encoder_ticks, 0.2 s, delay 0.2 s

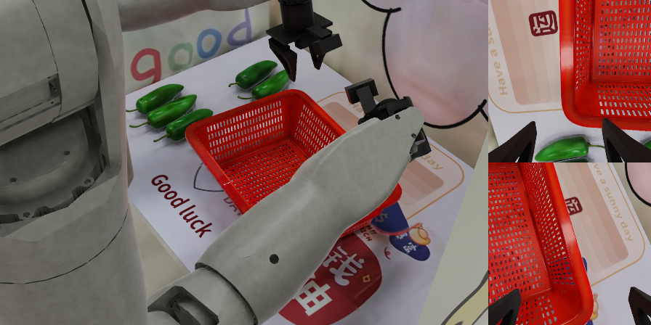R joints 0 -1 6 97 56 -23 63, 571 -90 171, 47 40 -79, 85 -46 27, 89. L joints 28 20 -29 -74 -52 8 85, 646 151 173, 6 -19 -98, -98 19 -10, 55. Torso joints -157. Base. Head 0 61. Camera -75 -506 870, 47 54 -70, 76 -66 0
2044,2038,2115,3149,2683,1783,2770,89,2372,2270,1723,1212,1461,2138,3010,55,-157,0,0,2048,2048,2748

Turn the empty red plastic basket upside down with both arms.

1964,2046,2139,3079,2828,1791,2922,89,2372,2270,1723,1212,1461,2138,3010,55,-157,0,0,2048,2048,2747
